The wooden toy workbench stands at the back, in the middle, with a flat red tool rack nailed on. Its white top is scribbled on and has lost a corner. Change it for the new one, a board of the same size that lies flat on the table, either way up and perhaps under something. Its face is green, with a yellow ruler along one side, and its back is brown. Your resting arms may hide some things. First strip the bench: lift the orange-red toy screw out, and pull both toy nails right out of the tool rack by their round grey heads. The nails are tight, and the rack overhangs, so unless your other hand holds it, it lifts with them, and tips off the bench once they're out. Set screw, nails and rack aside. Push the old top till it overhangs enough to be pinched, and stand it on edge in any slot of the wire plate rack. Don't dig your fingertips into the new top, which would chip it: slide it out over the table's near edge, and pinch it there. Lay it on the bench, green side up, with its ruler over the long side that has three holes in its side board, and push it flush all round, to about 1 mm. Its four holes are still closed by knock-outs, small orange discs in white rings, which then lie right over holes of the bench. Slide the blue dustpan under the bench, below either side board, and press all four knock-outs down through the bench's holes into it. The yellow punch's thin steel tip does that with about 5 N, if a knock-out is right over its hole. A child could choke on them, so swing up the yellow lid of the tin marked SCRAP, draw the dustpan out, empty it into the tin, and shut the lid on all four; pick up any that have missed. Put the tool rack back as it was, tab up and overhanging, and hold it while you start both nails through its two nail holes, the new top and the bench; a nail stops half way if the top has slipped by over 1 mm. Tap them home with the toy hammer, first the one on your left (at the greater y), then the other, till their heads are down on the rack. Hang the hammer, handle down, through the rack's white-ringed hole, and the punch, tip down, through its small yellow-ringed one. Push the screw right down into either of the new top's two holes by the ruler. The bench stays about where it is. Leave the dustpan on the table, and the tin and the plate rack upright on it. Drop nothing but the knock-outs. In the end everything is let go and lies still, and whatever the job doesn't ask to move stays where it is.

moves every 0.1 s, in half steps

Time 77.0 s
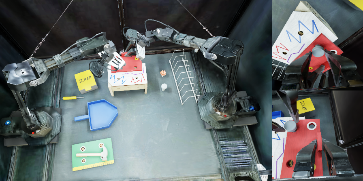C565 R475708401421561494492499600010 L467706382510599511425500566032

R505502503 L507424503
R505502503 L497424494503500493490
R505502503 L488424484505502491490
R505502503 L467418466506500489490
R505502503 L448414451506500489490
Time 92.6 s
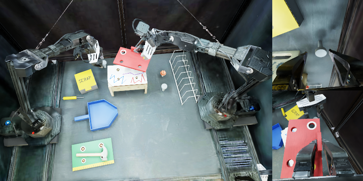C565 R490687392428564527536500593009 L441733405516599498493503600054

R526474426503522506492 L507442509506500497500
R527480423505520505492 L507454509506500497500
R533488422505522503492 L507468509505500495500
R533492422505520503492 L507474509505498495500
R533498420505518503492 L507476509506498497500
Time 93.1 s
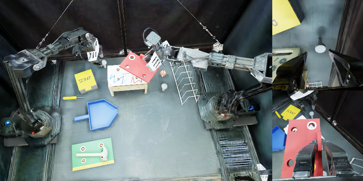C565 R501686379436563544557501582010 L441730405516599498493503600054

R535506422504520501492 L505476509506500497500
R537510422504520499492 L507476509506500497500
R520506443504510499492 L507476509506500497500
R520508445504512501492 L507476509506500497500
R530518439500520502492 L507476509506500497500
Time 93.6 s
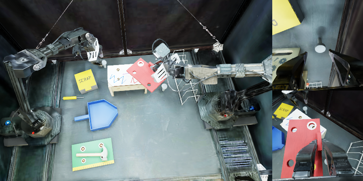C565 R510688369446562556572499570010 L441730405516599498493503600054

R534524424500520502492 L507476509506500497500
R521518438502512500492 L507476509505500495500
R524518444502512500492 L507476507506500497500
R532526441500518502492 L505478507506498497500
R536534428500522502492 L507476507506500497500
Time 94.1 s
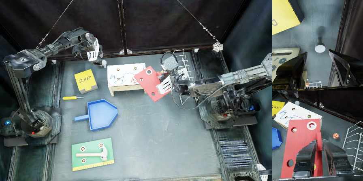C565 R519694358456562565583500556010 L441730405516599498493503600054

R522526442502512500492 L507476507506500497500
R525532446504514497492 L505478507
R530540445502520500492 L507476507505500495500
R533544437502520498492 L507478507
R533550437502520498492 L505478507
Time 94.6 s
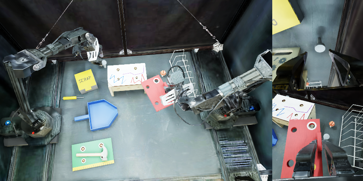C565 R527701348467562571591501542010 L441730405517599499493503600054

R536556440502522498492 L505478507
R532554445502520498492 L505478507
R531558447502520498492 L505480505
R531564451502522500492 L503480506
R531570449502522500492 L505480505
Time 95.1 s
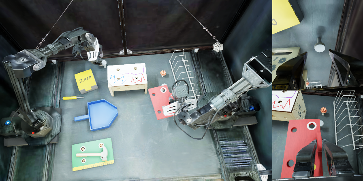C565 R535714339482562576597501523010 L442730405517599499493502600054

R523550460502514498492 L505480505
R516554469502514498492 L505480505
R514568472502518500492 L505480505
R514578470502520500492 L505480505
R508556471502512500492 L505482505
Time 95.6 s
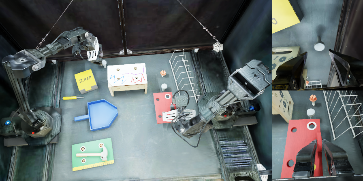C565 R539727336495562579600499507010 L442728405517598500493502600054

R501548476 L503490504
R497546478500502502492 L503492504
R495546480 L503494504
R496530484 L503494504
R496524484 L503494504
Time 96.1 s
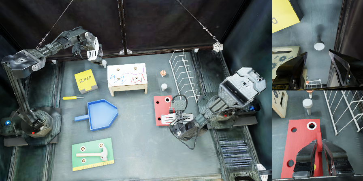C565 R540736335498562578600499504010 L442728405518598500493501600054

R496522486 L503494504
R496524486 L503494504
R498522488 L500496502
R498516488
R498516488
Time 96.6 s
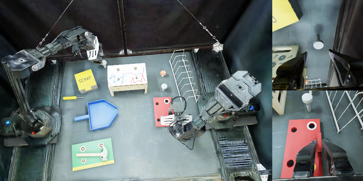C565 R539740334497562578600499504010 L442727406518598501493501600054

R501516490
R499516490
R501514490
R501508490
R501506490
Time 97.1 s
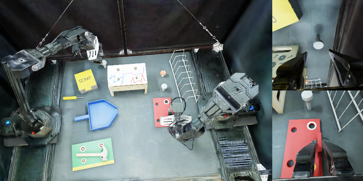C565 R539742334497562578600500504010 L442727406518598501493501600054

R502506488
R500504488
R501504490
R501504490
R501504490
R503506490
R501504490
R503504490
R500504488
R501504490
R503504490
R503504490
R501504490
R501504490
R502506488
R503504490
R503504490
R503506490
R501504490
R503504490
R503504490
R501504490
R503504490
R503504490502498500540 L510470497506512499500
R501504490502496500540 L517444493512522498500
R501504490502496500532 L529424490518532499500
R503504490502498500512 L538420486520536499500
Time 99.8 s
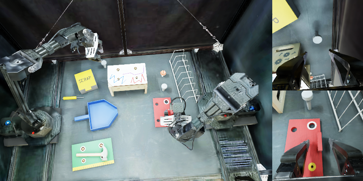C565 R539742334497562578600500504049 L443719405519598505505494600054

R504482471 L544424484520538499500
R505462451 L540428486520538499500
R502444433 L539434488520538501500
R500438427 L540436486520540501500
R483452454506492489500 L542440486519542503500
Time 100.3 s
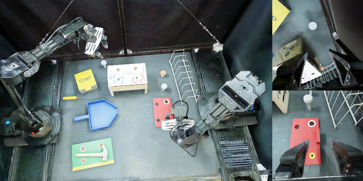C565 R539733327498561579600498504050 L450705402521597512534481592054

R469468480511488478500 L542442484519542505500
R457480498514486470500 L542448486519542505500
R453484509516488467500 L544450484519542505500
R449484511518488467500 L542456486517542508500
R447484510519486467500 L542462484518542510500
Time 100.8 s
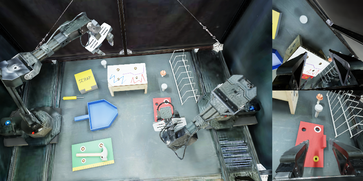C565 R530728329505553585595471512050 L457694399521596518562473574054

R445484508519486465500 L542474486516542512500
R445482508519486465500 L542490486512542514500
R445482508519486465500 L540500486510542517500
R445482508519484465500 L538508486511542519500
R443480508518484467500 L538518486509542519500
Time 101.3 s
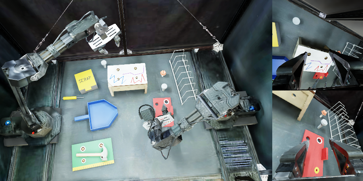C565 R519725334510539592579440517050 L463691396517596521584475548054

R443480508518484467500 L536526487507542521500
R445480508518486467500 L533542487503540524500
R444480506519486467500 L531554488500538526500
R442482506519486467500 L525570490498534527500
R442482506518484469500 L521580493496532527500
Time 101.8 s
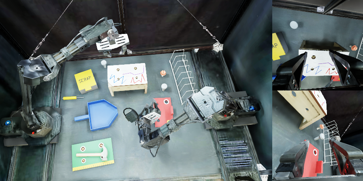C565 R508721339510524597554417515050 L467701395505598518597492521054

R442480506518484469500 L516574496497526521500
R442478506518484469500 L513564494498518514500
R442478506518484469500 L512552496501510508500
R440478505518484469500 L508552497501506504500
R440472505518484469500 L507540495
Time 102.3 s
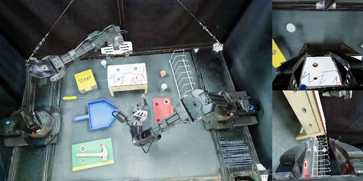C565 R496718344504510599524403508050 L468711395500599517599498513054

R444468502518484473500 L507526493
R459472496512488484500 L505518493
R465476493510490488500 L505516493
R465480493508490489500 L505514493
R467480493508490489500 L505514493
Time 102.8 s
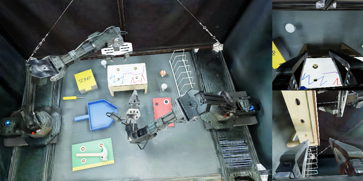C565 R488713347498501600504400501050 L468713395500599517599498512054

R473484492507490493500 L505512493
R476486487506492497500 L505512493
R482496484502494502500 L507512495
R487502482501494504500 L507514495
R491506481501496504500 L507512495
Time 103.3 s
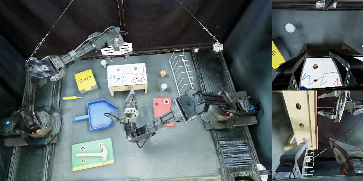C565 R486713348496499600498400498050 L468713395500599517599498512054

R491508481501496506500 L507512495
R489508481501496506500 L507512495
R491502483501496506500 L507510493
R491498483501496508500 L505504495
R491496483499496508500 L502500500
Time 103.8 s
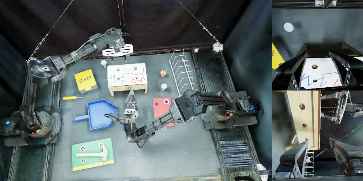C565 R485715349496498600496400498050 L469714394499599516599499511054

R493494481499496508500
R493494481499496508500
R493494481499496508500
R493494481499496508500
R495494480499498508500
R495494480499498508500
R493492481501496508500
R493494481501496508500
R493494481501496508500
R495494480499498508500
R495494480499498508500
R495494480499498508500
R495494482499496508500
R493494481499496508500
R495494482499496508500
R495494482501496508500
R495494482501498508500
R495492480501498508500
R495494482499498508500
R493494483499496508500
R493494481499496508500
R495494482499496508500
R496494486499496508500
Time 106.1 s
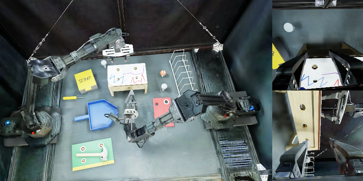C565 R485716349495498600497400498050 L469714394499599516599499511054

R499498490499498508500
R499496490501498508500
R498496488501496508500
R498494484501496506500
R497494482501496506500
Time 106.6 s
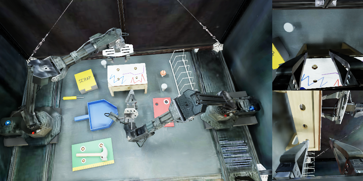C565 R485716349496498600497400498050 L469714394499599516599499511054

R497494482499496506500
R497494482499496506500
R497494482501496506500
R497494482501496506500
R497494482501496506500
R497492482501496508500
R497494482501496506500
R497494482501498506500
R497494482501498506500
R497494482499496506500
R497494482499496506500
